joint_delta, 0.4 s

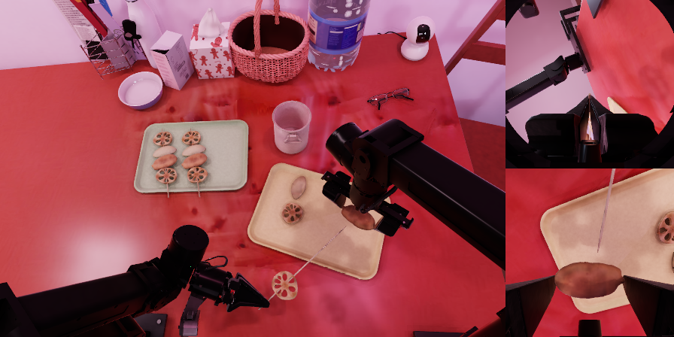R joints 32 99 81 -74 2 70, 256 -142 129, -3 -4 -100, 59 80 -5, 73. L joints -40 73 12 23 60 142, 88 42 97, -25 -92 -31, 37 20 -91, 1. Camera 2 -4 778, 48 11 -87, 7 -99 -9

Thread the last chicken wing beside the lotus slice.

R498498502500498505496 L500500500500500500499
